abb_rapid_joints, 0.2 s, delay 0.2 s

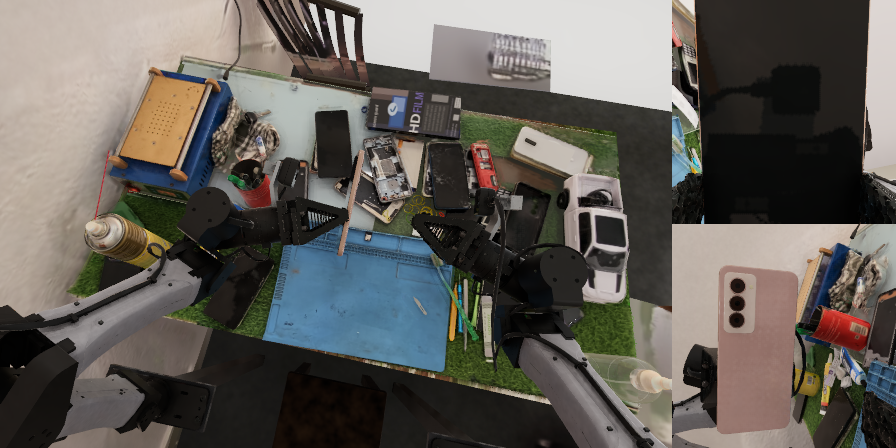R joints 10 94 42 52 -60 71, 366 -99 214, 36 93 -2, 29 -13 -95, 94. L joints -22 97 45 50 48 -71, 352 26 213, 32 -95 -2, -27 -11 96, 74. Camera 183 -2 746, 28 5 -96, 19 -98 0
T_ROB_R: MoveAbsJ [9.5,93.9,41.6,51.7,-59.6,71.3], vmax, fine, tool0;
T_ROB_R: g_MoveTo 94.0;
T_ROB_L: MoveAbsJ [-22.4,96.9,44.5,50.3,48.2,-71.0], vmax, fine, tool0;
T_ROB_L: g_MoveTo 73.8;

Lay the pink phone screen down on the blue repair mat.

T_ROB_R: MoveAbsJ [11.7,101.7,41.1,71.8,-59.3,80.9], vmax, fine, tool0;
T_ROB_L: MoveAbsJ [-25.2,103.2,43.4,66.3,45.2,-75.5], vmax, fine, tool0;
T_ROB_L: g_MoveTo 58.2;
